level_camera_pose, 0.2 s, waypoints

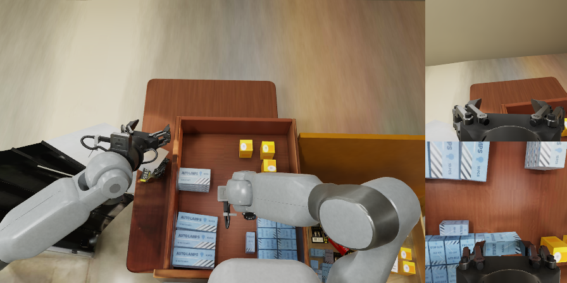R 123 1111 330, 14 98 16, 0 -16 99, 58. L -167 858 491, 16 57 81, 98 -2 -18, 89. Camera 1249, 0 89 45, 100 0 0
R531778333514598516500484599058 L458714373516557581598498482089

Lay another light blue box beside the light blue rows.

R531781332515598515500485599053
